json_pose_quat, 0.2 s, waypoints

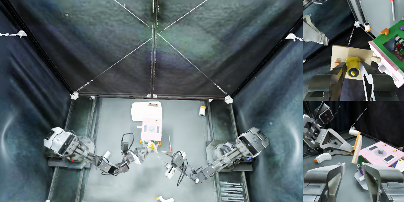R -40 -58 241, 56 76 -33, 80 -60 -4, 30. L -1 9 219, 61 -78 -16, 37 45 -81, 21. Camera -212 12 1254, 44 -1 -90, 2 -100 2
{"right": {"position": [-0.040, -0.058, 0.241], "rotation": [0.273, -0.734, -0.355, -0.511], "gripper": 0.030}, "left": {"position": [-0.001, 0.009, 0.219], "rotation": [0.383, -0.021, 0.762, -0.522], "gripper": 0.021}}

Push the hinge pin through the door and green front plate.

{"right": {"position": [-0.031, -0.070, 0.216], "rotation": [0.274, -0.678, -0.457, -0.506]}, "left": {"position": [-0.001, 0.010, 0.219], "rotation": [0.339, -0.062, 0.773, -0.533], "gripper": 0.000}}
